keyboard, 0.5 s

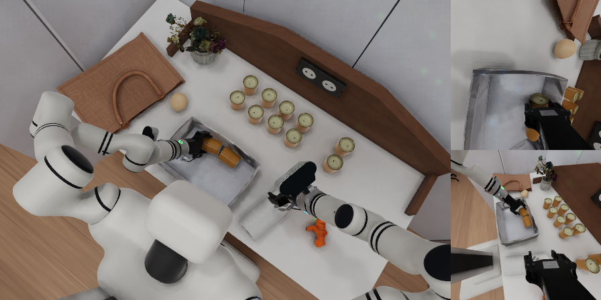R 147 942 155, -28 89 35, 78 0 63, 59. L -75 1080 328, 47 82 33, 34 -51 79, 51. Camera 1118, -1 96 27, 100 1 0

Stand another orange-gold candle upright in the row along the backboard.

L> a19 r32 s14 k4 q4 x13
